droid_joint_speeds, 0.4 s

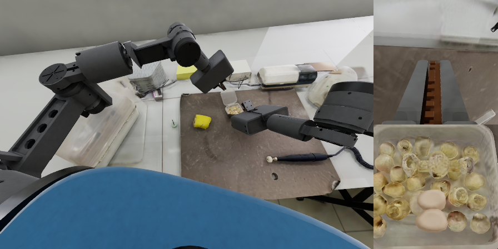R joints 6 60 -109 54 62 53, 433 -96 32, 53 37 -77, 57 -82 -1, 58. L joints -13 93 -56 -97 56 -90, 540 -22 45, 23 -54 -81, 47 -67 57, 0. Base. Head 15 66. Camera 147 17 486, 39 15 -91, 24 -97 -6

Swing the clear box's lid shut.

[0.00, 0.00, 0.00, 0.00, 0.00, 0.00, 0.22, 0.03, 0.00, -0.04, 0.05, -0.02, -0.05, 1.00, 0.000, 0.000, 0.000, 0.00, 0.00]
